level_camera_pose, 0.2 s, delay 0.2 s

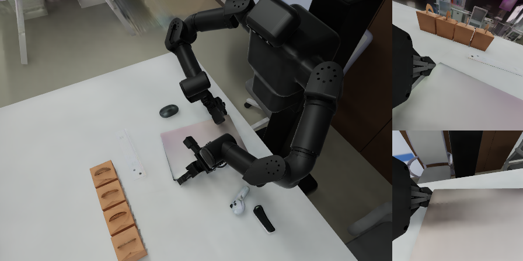R 145 1074 889, 52 84 18, -80 55 -25, 0. L -64 1077 515, -67 71 -23, 48 65 59, 0. Camera 1100, 0 81 59, 100 0 0
R536769472552584518420555475000 L484769379433571477548565559000

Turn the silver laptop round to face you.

R545768465556583507420556479000 L476769386431571491558563551000
